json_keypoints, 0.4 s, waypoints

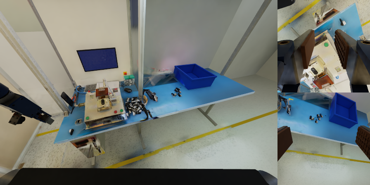R 329 -503 699, 78 2 -63, 32 -87 38, 75. L 262 410 401, 23 10 -97, 24 96 16, 27. Base. Head 0 39. Camera 19 -1 761, 77 1 -64, 0 -100 0
{"right": {"points": [235.2, -504.5, 773.9, 313.4, -461.2, 680.7, 344.2, -543.9, 717.0]}, "left": {"points": [234.4, 397.3, 517.6, 267.8, 432.3, 405.3, 256.4, 387.3, 397.7]}, "base": [0.0, 0.0, 0.000], "head": [0.000, 0.685]}

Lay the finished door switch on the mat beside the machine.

{"right": {"points": [235.2, -504.3, 773.5, 313.5, -461.2, 680.4, 344.2, -543.8, 716.8]}, "left": {"points": [234.4, 397.3, 517.6, 268.1, 433.2, 405.5, 256.3, 386.5, 397.6]}, "base": [19.0, -5.9, -0.014]}
